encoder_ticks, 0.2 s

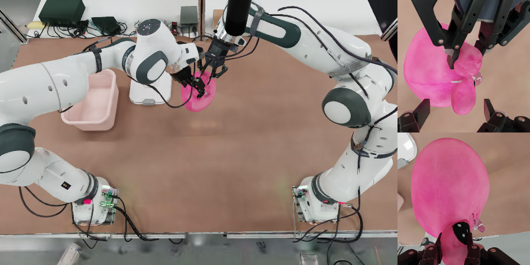R joints 31 20 8 -85 34 97 58, 402 -3 353, -46 39 -80, -46 -87 -16, 32. L joints -33 -7 -19 -121 -15 132 -10, 353 45 354, 8 -34 -94, -55 -80 24, 75. Camera -201 23 1144, 41 0 -91, 0 -100 0
2402,2280,2138,1085,2435,3157,2706,32,1672,1969,1837,671,1879,3549,1938,75

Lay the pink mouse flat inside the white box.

2402,2280,2138,1085,2435,3157,2706,0,1668,1998,1832,678,1881,3577,1952,75
